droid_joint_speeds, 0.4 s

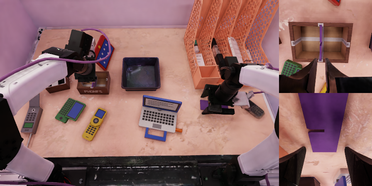R joints -1 100 57 -46 0 96, 292 -276 14, -1 -1 -100, -99 14 1, 74. L joints -17 97 70 -34 -9 -14, 375 212 99, 50 3 -87, 1 -100 -2, 16. Camera -24 18 701, 48 -1 -88, -1 -100 0

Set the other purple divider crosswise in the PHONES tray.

[0.00, -0.02, -0.02, 0.01, 0.00, 0.01, 0.20, 0.00, 0.00, 0.01, -0.02, 0.00, 0.00, 0.81]
